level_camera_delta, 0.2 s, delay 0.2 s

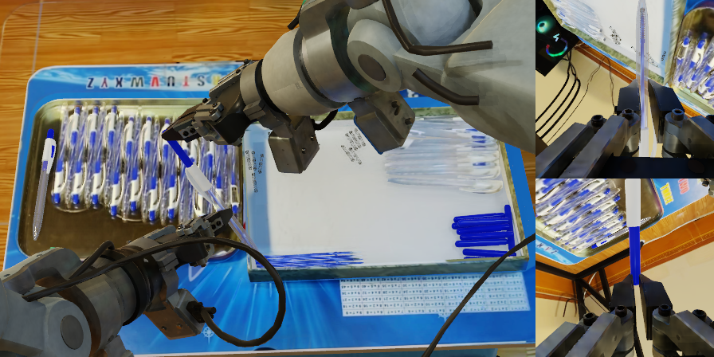R -96 723 486, -71 69 13, -37 -22 -90, 6. L -47 807 437, 49 53 69, -79 61 9, 9. Camera 916, 0 86 51, 100 0 0

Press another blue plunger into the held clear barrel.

R510513493500500500494 L500500500500500500491
